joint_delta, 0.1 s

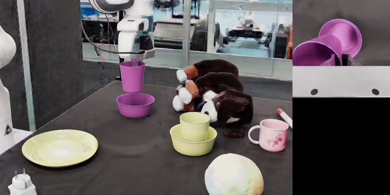R joints 15 -16 17 -141 -5 125 79, 377 218 144, 1 -15 -99, -1 99 -15, 2. Camera 844 -886 482, -35 87 -34, 93 37 0

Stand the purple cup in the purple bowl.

R506525505504516524509498
